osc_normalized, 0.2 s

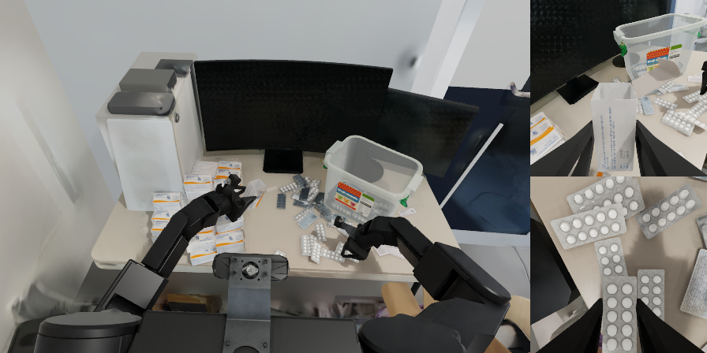R 493 -272 44, 18 37 -91, 88 -47 -2, 33. L 552 45 230, 68 -68 -26, -73 -67 -16, 39. Camera -124 -22 945, 73 2 -69, 4 -100 1

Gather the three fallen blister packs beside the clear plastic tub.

[0.102, -0.068, -0.006, -0.007, -0.006, 0.005, 0.44, 0.000, 0.000, 0.000, 0.000, 0.000, 0.000, 0.27]
